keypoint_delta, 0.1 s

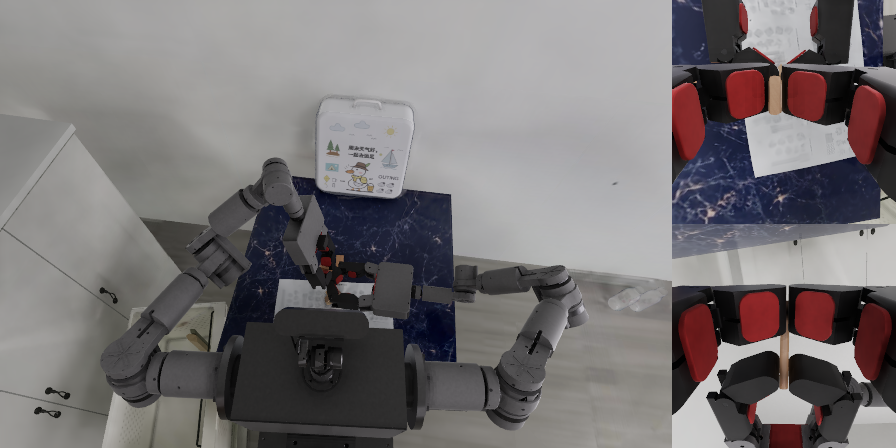R -30 1189 526, -97 16 18, -20 -13 -97, 1. L -18 1138 523, 27 94 -19, -25 -12 -96, 1. Camera 1333, 1 84 54, 100 -1 0

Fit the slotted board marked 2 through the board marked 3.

R500498500498500496500501504 L500500500501501504499499496
